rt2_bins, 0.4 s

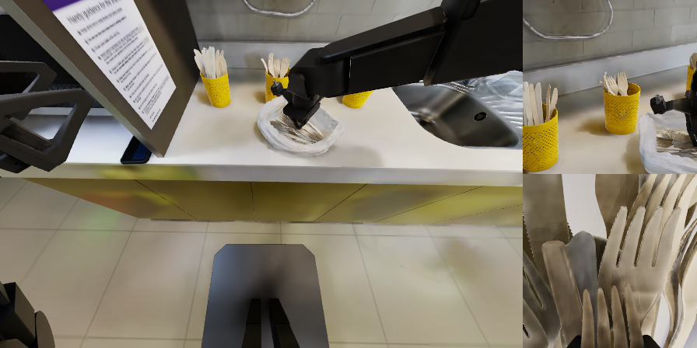R 597 -104 42, 20 -18 -96, 72 -64 27, 25. L 395 266 266, 82 -57 4, -57 -82 0, 99. Base. Camera 218 26 363, 51 -1 -86, 0 -100 1

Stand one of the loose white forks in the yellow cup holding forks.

0 129 126 131 126 131 127 208 128 128 128 128 128 128 3 128 128 128
